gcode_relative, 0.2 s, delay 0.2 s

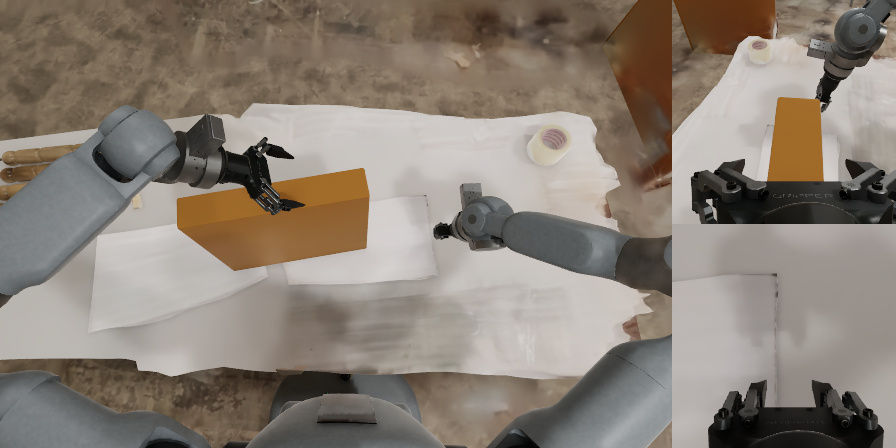R 479 -270 95, 22 2 -98, 5 -100 -1, 47. L 474 89 432, 18 -69 -70, -97 -25 0, 102. Camera 140 3 1124, 34 2 -94, 1 -100 -2

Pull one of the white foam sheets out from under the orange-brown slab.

T1 G91 G1 X6.9 Y5.6 Z-6.0 A0.0 B0.0 C0.3 S46.2
T2 G91 G1 X1.9 Y-14.6 Z-0.8 A0.2 B0.1 C-1.3 S101.8
